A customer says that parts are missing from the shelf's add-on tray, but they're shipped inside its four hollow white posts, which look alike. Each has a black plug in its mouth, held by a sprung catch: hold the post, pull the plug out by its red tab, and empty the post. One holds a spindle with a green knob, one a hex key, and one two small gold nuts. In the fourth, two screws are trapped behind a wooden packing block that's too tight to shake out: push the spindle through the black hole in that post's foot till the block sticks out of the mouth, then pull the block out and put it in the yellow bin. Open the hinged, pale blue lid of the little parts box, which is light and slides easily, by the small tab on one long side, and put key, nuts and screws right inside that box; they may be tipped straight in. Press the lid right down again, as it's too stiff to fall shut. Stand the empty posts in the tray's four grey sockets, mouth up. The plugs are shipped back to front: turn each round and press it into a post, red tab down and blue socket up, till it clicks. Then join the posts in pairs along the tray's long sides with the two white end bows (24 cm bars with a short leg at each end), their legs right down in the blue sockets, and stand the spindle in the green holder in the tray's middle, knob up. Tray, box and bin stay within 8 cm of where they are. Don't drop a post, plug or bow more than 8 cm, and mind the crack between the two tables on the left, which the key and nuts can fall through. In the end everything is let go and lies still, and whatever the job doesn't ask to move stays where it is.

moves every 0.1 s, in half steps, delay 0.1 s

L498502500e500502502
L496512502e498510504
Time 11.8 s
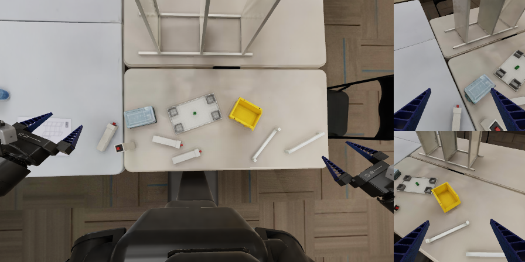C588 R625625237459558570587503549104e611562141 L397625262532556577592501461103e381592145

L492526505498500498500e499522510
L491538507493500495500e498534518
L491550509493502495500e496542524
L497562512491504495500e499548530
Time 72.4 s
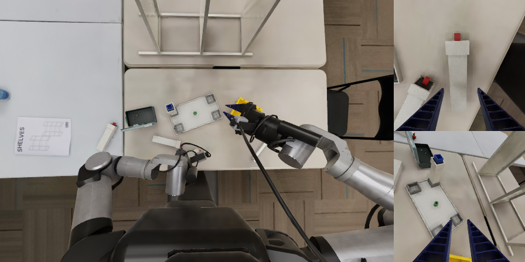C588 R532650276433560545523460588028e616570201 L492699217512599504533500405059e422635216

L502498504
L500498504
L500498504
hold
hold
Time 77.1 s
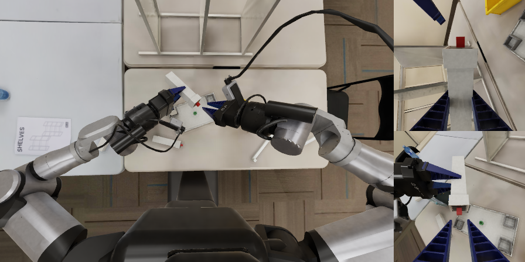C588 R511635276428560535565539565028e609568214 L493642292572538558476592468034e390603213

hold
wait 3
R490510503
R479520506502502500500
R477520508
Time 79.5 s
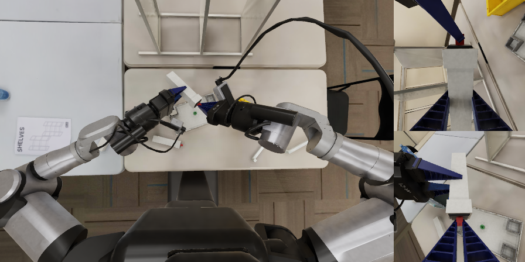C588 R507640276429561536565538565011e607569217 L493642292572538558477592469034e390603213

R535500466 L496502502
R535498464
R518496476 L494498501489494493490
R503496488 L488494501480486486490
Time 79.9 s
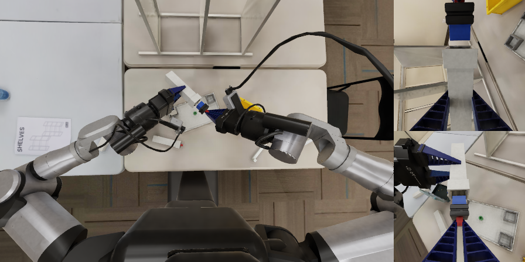C588 R513640270429561535565538565011e611568211 L493642293572538558478592466034e389603213

R500498496 L480486502473478477490
L478486500464472467490
L476486502463472470490
L478486502465474471490
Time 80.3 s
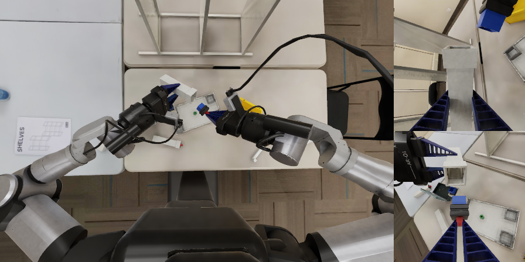C588 R513640269429561535565539565011e611568210 L488640294568539562503583444034e388604210

L484488502476480478490
L490494499484488486490
L498496496493496493490
hold
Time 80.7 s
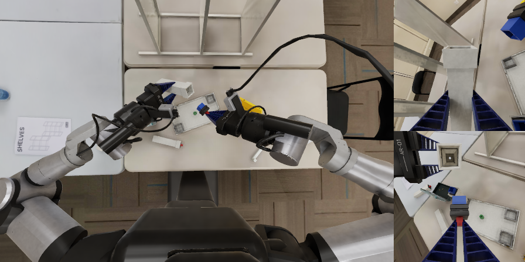C588 R513640269429561535565539565011e611568210 L485638294566540564522571433034e387605209

hold
hold
R509522489504502498490 L478518496491496507490
R520546480505506493490 L453536497484490516490
R530582459507510489490 L423554498474486525490
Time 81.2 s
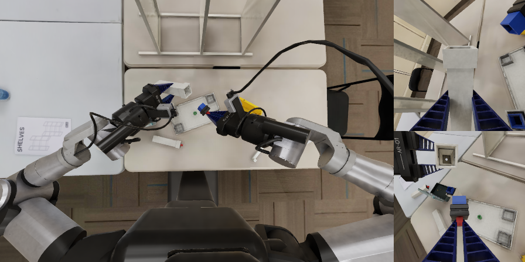C588 R515643269431561538567536565011e612568209 L481641294563545563521568430034e386602208

R537602450511512487490 L403568494465484530490
R548628439514516484490e536612456 L389574497463482536490
R555642432518520484490e536634440 L389574493463482534490
R557652426521524486490e531650426 L392574487465484530490
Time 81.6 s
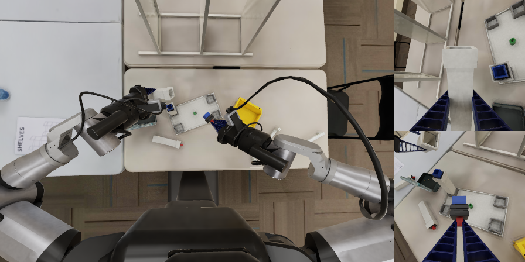C588 R522662261440565546574524563011e615580204 L458658291539576552516550415034e385593210

R561654425523528486490e521656409 L392576483465486530490
R564658421523528486490e509658393 L395576473462490526490
R566658419520530484490e495652378 L398576466462492522490
R561644425516526484490e486628381 L399578458464494520490
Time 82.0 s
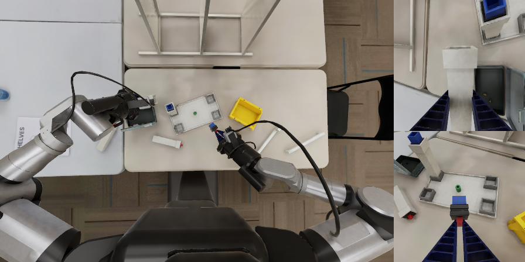C588 R531686251452562562582507556011e617602192 L436674285519593530515528405034e387592213

R551624432509520487490e477596396 L402578450463496516490
R532584459499512494490 L406576447465496516490
R515552488502506498490 L408574449467496515490
R506542497 L436554460475498509490
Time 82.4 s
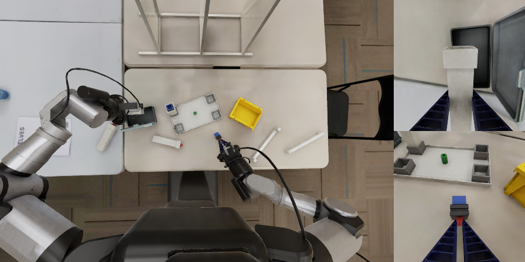C588 R538704242461561569587500549011e614618178 L416689274508600506514505401034e389596214

R504540496 L455536472483498506490
R502522500 L479518488492498503490
R502508500 L493508495
hold
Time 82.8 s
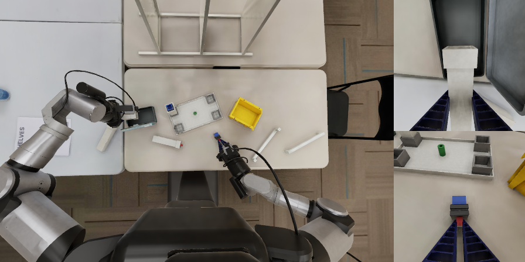C588 R538709242462561569587499549011e612621176 L411694271505600499515498401034e390598216

hold
R500502500498502500516 L504502500498500516490
R500502500498502500516 L506502499495500531490
R500500500500500500512 L520498502495504533490
R500500500 L512496503495504533490
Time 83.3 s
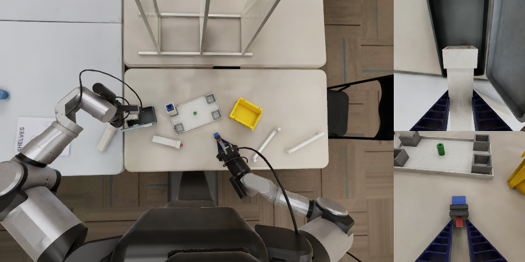C588 R538709242462562569588500548026e612621176 L411694271487599496516499401034e395600221

L512496503495504527490
L506494503496500521490
L502490502498500518490
L504490502498500518490
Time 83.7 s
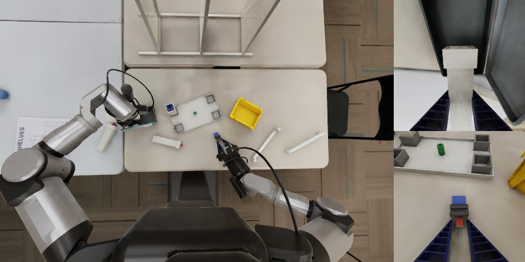C588 R538710242462562569588500548026e612621176 L413693271472596494516498401034e402602226

L506490503498500518490
L504490504498502518490
L502490502498502518490
L504490502498500518490
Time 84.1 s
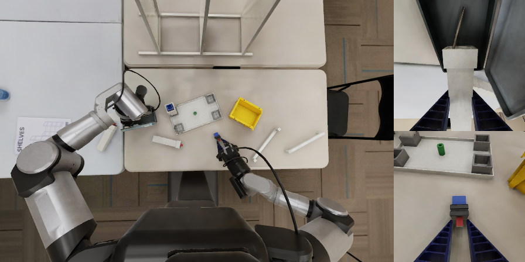C588 R538710242462562569588500548026e612621176 L414691271459591492515498401034e409603231

L504490504498500518490
L504490504498500518490e541492524
L502490502498500516490e541488524
L501488506498502516490
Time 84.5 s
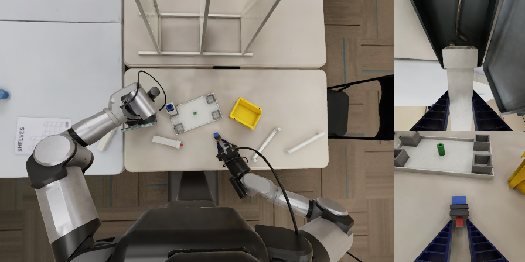C588 R538710242462562569588500548026e612621176 L415690271448585490516498401034e416603234

L496492502499500510490
L492494501
L486492499
L488494499e499478506
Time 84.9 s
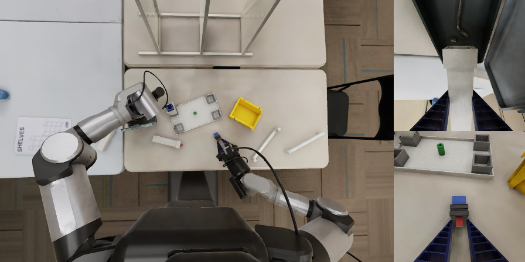C588 R538710242462562569588500548026e612621176 L414688271444582490516499401034e419602236

L488496499e501476508
L484492504
L488494499
L490494499
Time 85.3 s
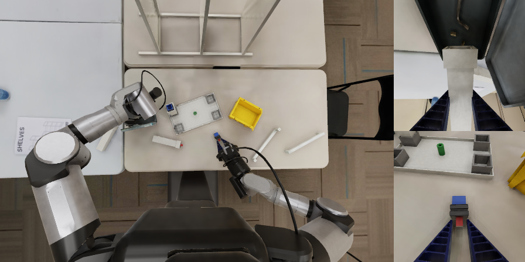C588 R538710242462562569588500548026e612621176 L411687271443582490516499401034e418599236

L494496501
Le504490504
hold
L498496502
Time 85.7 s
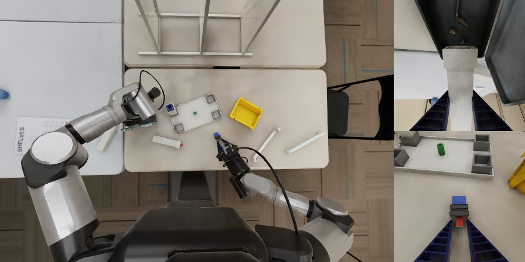C588 R538710242462562569588500548026e612621176 L411687271443582490516499401034e417598236

hold
hold
R509484485 L484484498
R517468470 L467470495
R515468468 L467468495
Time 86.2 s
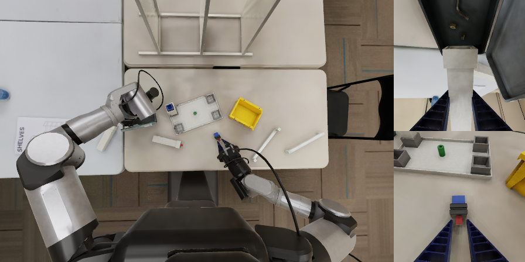C588 R540706239462562569587499548026e614618175 L407684270443582490516499401034e415595236

R508472477 L479470496
R503476490500500504500 L490458499
R498478498501502506500 L498446500e494452501
R489474513501502510532 L513436505502500496490e494442501
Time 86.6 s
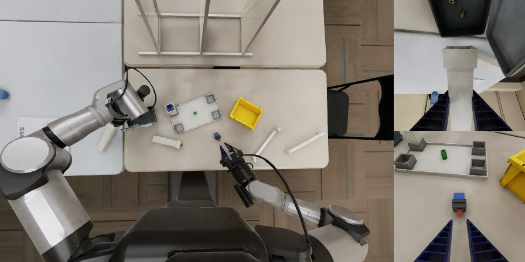C588 R541702237462561569588501548026e616613173 L404677269443582489516498401034e410590234

R482468524499502514532 L517432506503500494490
R468446545500502522518 L543446506508500481490
R454426565503502530500 L567462507511500471490
R448414578506504536500e500500516 L596466512516498458490
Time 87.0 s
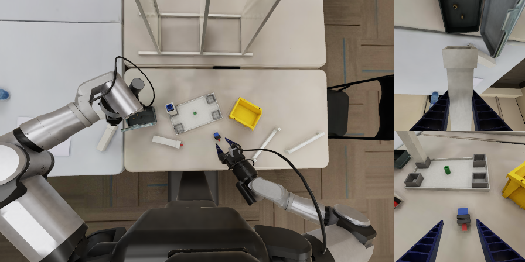C588 R536693243455556569588513546057e617611176 L410665270452587492517501401034e407580232

R446410580504504538500e496506517 L616464514519496450490e473460477
R444406580502504538500 L626460515521496446490e471466473
R444404582504504538500 L628458515522498443490
R446410578504504536500 L628460515522498443490
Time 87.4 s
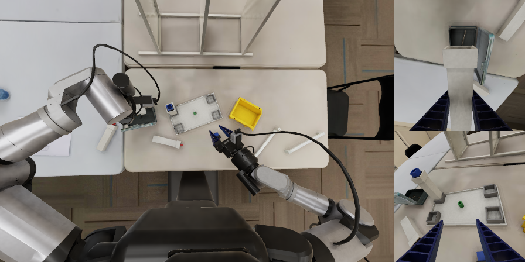C588 R523672261443539572581539543057e616612182 L438656274493600507522509403034e400573227

R451418573503504534500 L626462509520496444490
R463438554504504524500 L628462509520496444490
R478460536502502516500 L628462509521496446490
R490482517501500508500 L627462507521498446490
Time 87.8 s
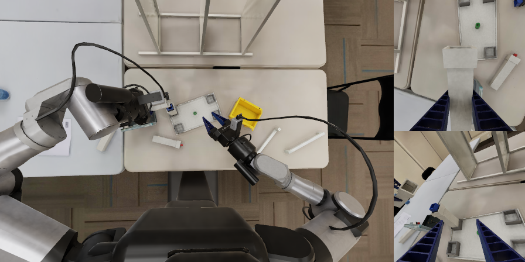C588 R516660272439527574574552542057e614616187 L463649277529593522530513405034e395573222

R497494506 L625462507520498444490
L623464505518496444490e489542495
L621466506519496446490e498556504
L609488501515500452490
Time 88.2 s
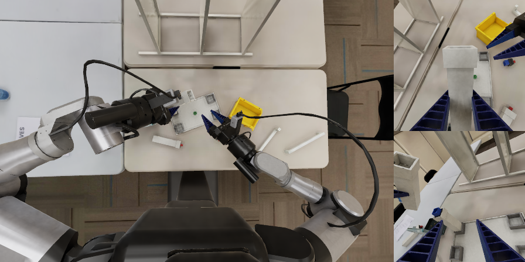C588 R515658273438526574573553543057e613616188 L489640280562569537539515409034e392580220

L592512497512500459490
L562554498507498473490
L542582494502500484490
L516606498499498492490
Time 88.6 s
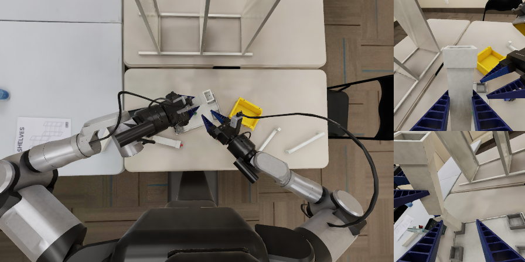C588 R515658273438526574573553543057e613616188 L507647281577546543542513410034e395598221

L502616500
L496594498
L498564498
L502528500
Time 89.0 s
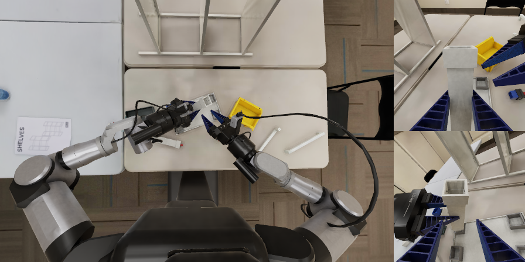C588 R515658273438526574573553543057e613616188 L507665281578545544543512411034e398611219

L500512498
hold
hold
hold
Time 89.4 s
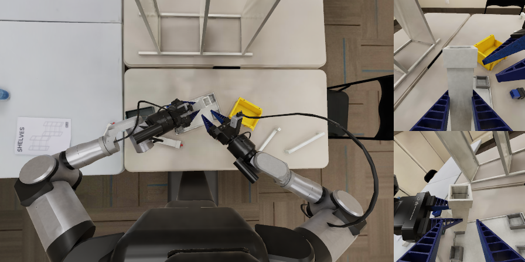C588 R515658273438526574573553543057e612617189 L507667281578545544543512411034e399612219

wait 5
R489504515
R479510530500502502500
R474510537
R473512535
R477508531
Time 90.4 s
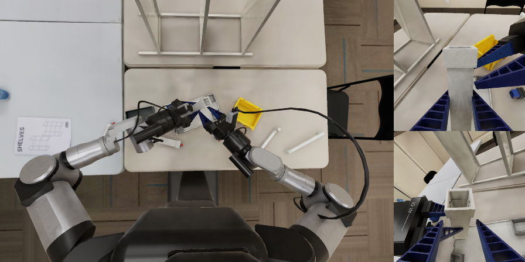C588 R511660279438525575573554542057e609620193 L507667281578545544543512411034e399612219

R481508526
R489506515500500500460
R496502504500500500460
R500500500500500500460
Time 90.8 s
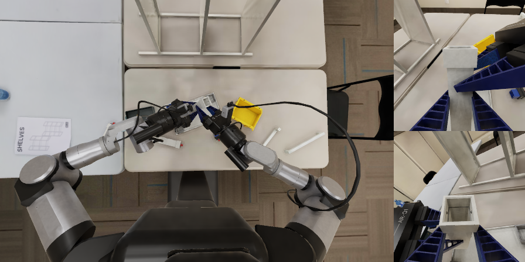C588 R508662283438525575573554542039e606622197 L507667281578545544543512411034e399612219

R500500500500500500467
R500500500500500500467
R500500500500500500467
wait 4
L500498500500500500518
L500498500500500500518
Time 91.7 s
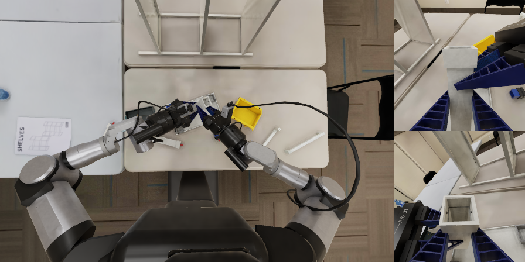C588 R507662283438525575573554542034e606622197 L507667281578545544543512411035e399612219

L500500500500500500515
hold
hold
hold
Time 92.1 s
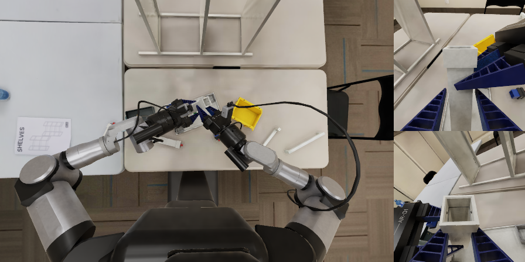C588 R507662283438525575573554542034e606622197 L507667281578545544543512411050e398612218

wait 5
L479484488
L457468474
L431462475498492502500
L417462478494484505500
R496506502496500484490 L405484480490476505500
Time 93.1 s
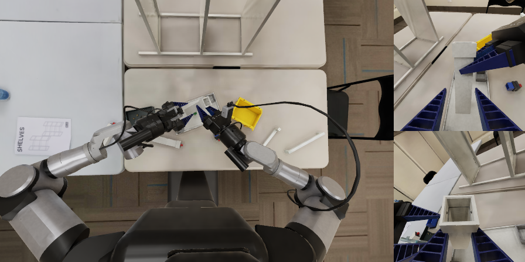C588 R507662283438525575573554542034e606620200 L493660277574548548549511413050e389605210

R492512505493500471490 L401504476486474505500
R483508508489500453490 L392528469480474504500
R481518508483500437490 L392538467478474502500
R475510511487496437490 L417534472482482502500
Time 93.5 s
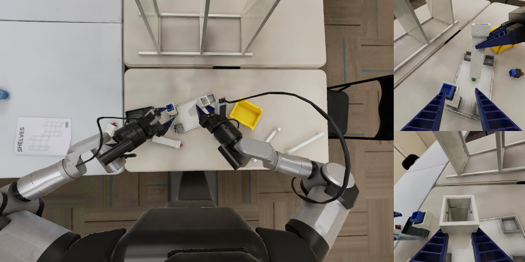C588 R507667285454552572589530535034e600611216 L471664271562556554565501424050e380598198

R477512512488498441490e401470595 L446522481488488503500
R485508512492500457490e418486561 L473510493494494501500
R489500509495502472490 L494504497
R499502506497502486490 Le499506494
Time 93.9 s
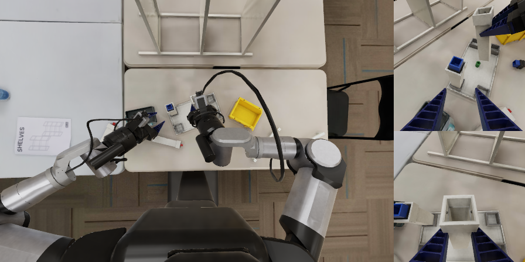C588 R504670286473569567594504535034e586605231 L465667269559560554568498427050e378594194

R496498502
hold
hold
hold
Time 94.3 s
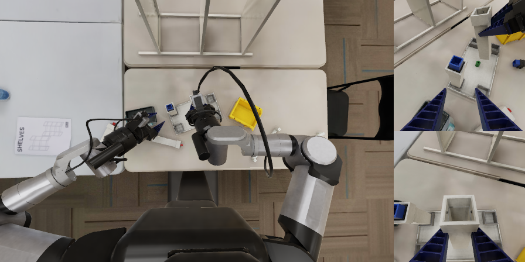C588 R503670286475571566594501534034e583605233 L465667269559560554568498427050e378594193

hold
hold
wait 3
R522504516510500503490
R543510532519500506490
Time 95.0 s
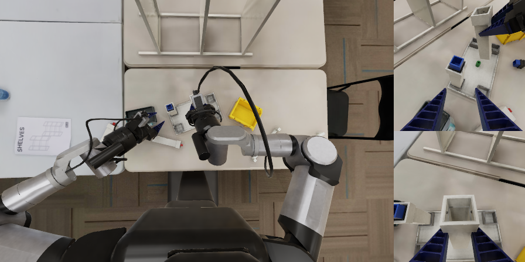C588 R504668289474567570594501535034e586605231 L465667269559560554568498427050e378594193

R566528533521502508490
R568526539525500509490
R574530539525502507490
R574528539523502508490
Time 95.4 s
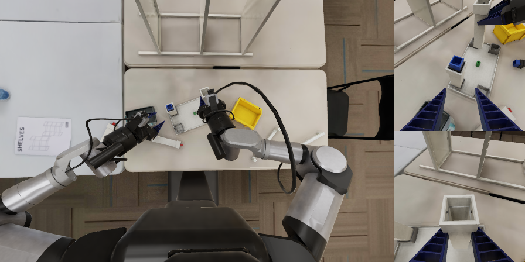C588 R517671298470550581594500535034e595609223 L465667269559560554568498427050e378594193

R555524525515502505490
R538518514508502501490e515528466
R513514507504500504490e505526475
R508518503
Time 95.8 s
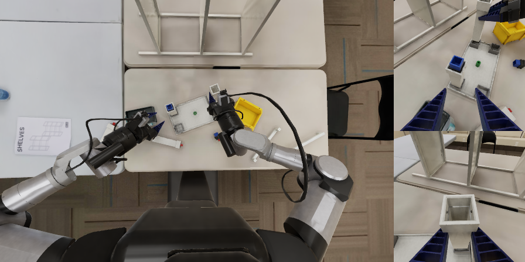C588 R525674302469542585594500535034e600613216 L465667269559560554568498427050e378594193

R502520500
R500524498
R500528498
R500530498
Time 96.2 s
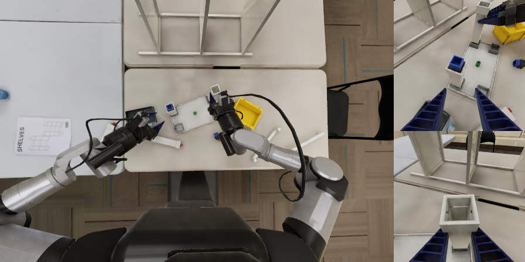C588 R526678302469542585594500535034e599616214 L465667269559560554568498427050e378594193

R502536498
R502546496
R502528496
R502512496
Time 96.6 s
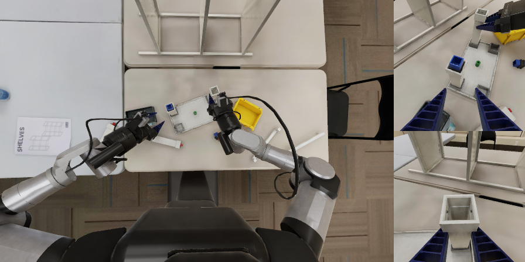C588 R526684302469542585594500534034e598620213 L465667269559560554568498427050e378594193

R500504496
R500504496
R500504496
R502506496
R502504498
R500504498
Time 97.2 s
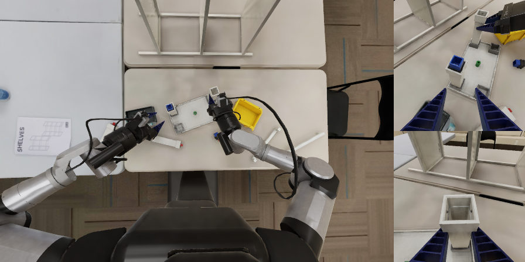C588 R526685302469542585594500534034e597620213 L465667269559560554568498427050e378594193

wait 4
R500500500502500500522
R500500500502500500522
R500500500500500500517
hold
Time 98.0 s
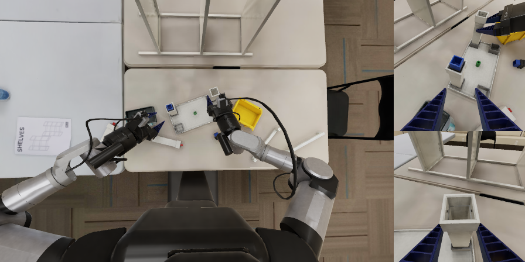C588 R526686302469542585594500534054e597621213 L465667269559560554568498427050e378594193

R500496502
R500496502
R500496502
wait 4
R508488481
R516474460
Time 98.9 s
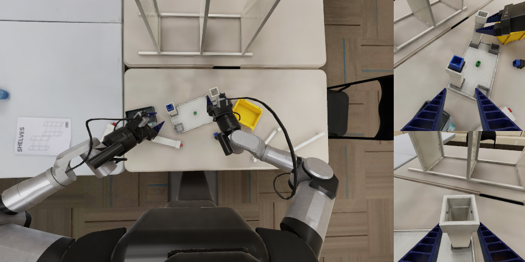C588 R526684301469541585594500534054e598620212 L465667269559560554568498427050e378594193

R513482450494500499500
R509488453490500497500
R505504453477498490491
R501518454466496485491
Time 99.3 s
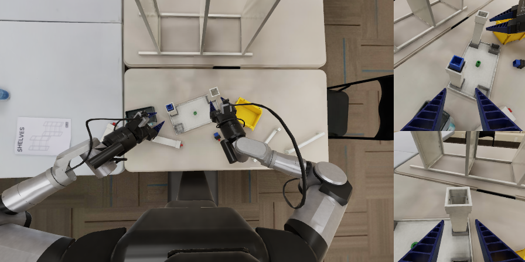C588 R530682291471551581594499534051e603614212 L465667269559560554568498427050e378594193

R499522448456494480495e494448543
R500516462468494485500e493466529
R500514460464494484500
R509540433441496474500
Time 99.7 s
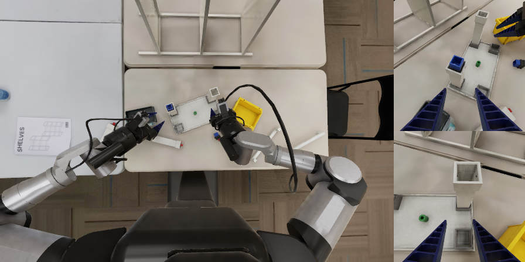C588 R530686282475573564593498538046e602606218 L465667269559560554568498427050e378594193

R500514464464496484500
R502518462462494482500
R509540427437494470500
R505534431434494469500e415512553
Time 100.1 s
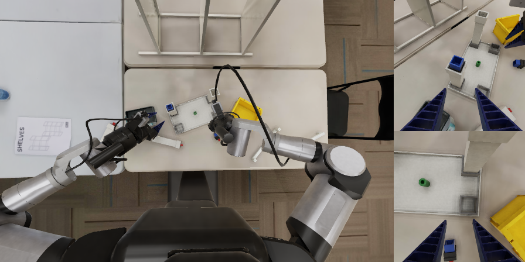C588 R531693268488594530590498543046e594600228 L465667269559560554568498427050e378594193

R507534435439494470500e410532539
R507536435439498472500
R505526455458500478500
R507518473472500485500
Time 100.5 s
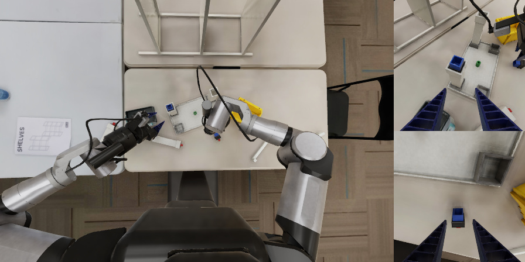C588 R533700253510598483588500548046e575604237 L465667269559560554568498427051e378594193

R505508485485500493500
R500504498
hold
hold
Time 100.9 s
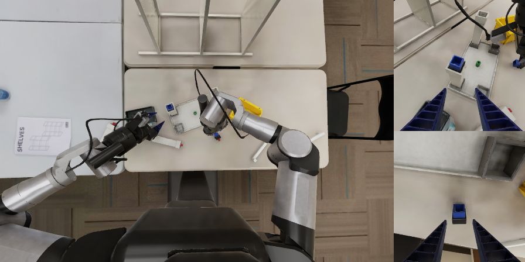C588 R533701251513596477588500548046e569607237 L465667269559560554568498427051e378594193

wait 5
R503522494
R507544487
R508550483
R507546485
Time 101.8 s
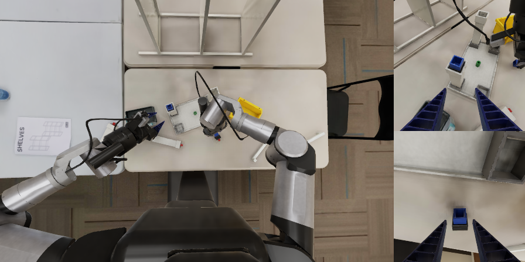C588 R534707250513596477588500548046e569609237 L465667269559560554568498427051e378594193

R503526494500500500460
R504508496500500500460
R500502500502498502470
R500502500500500500477
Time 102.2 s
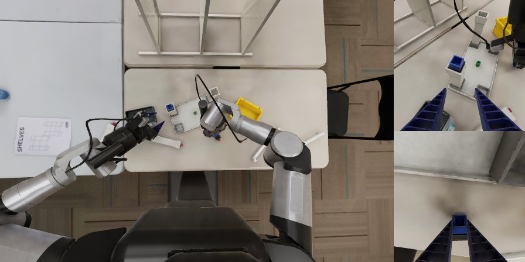C588 R534711249512597477587500549024e568612236 L465667269559560554568498427051e378594193

R502502500500500500477
R502502500500500500477
hold
hold
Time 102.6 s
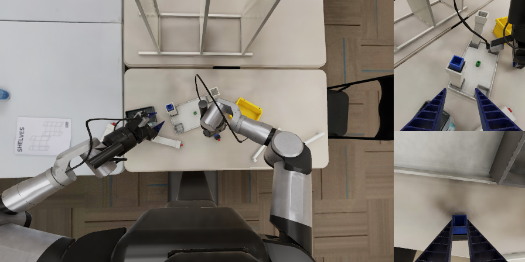C588 R534711249512597477588500548024e569611236 L465667269559560554568498427051e378594193

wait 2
R502476500 L501512486497510512509
R502452500 L501526474495522525509
R488438517515500507490 L504540459492538541505
R477438529528500513490 L505554447489546551500
